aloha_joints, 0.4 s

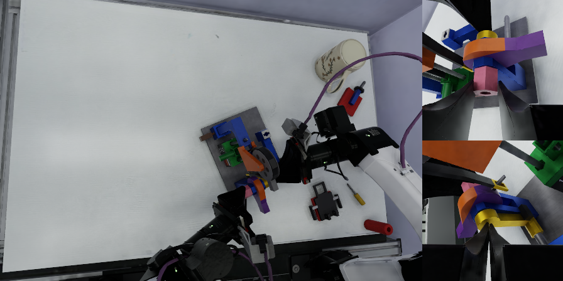R joints 12 111 79 -65 -69 -42, 270 -95 122, -24 90 -35, 62 -14 -77, 0. L joints -56 81 26 42 4 33, 232 -21 120, 50 -84 -22, -78 -33 -53, 26. Camera 297 199 700, 12 -23 -97, -2 -97 23
[-0.974, 1.421, 0.458, 0.738, 0.064, 0.578, 0.32, 0.208, 1.945, 1.372, -1.128, -1.207, -0.737, 0.00]

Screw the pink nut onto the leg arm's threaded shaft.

[-1.067, 1.518, 0.394, 0.962, -0.088, 0.925, 0.26, 0.208, 1.945, 1.372, -1.128, -1.207, -0.737, 0.00]
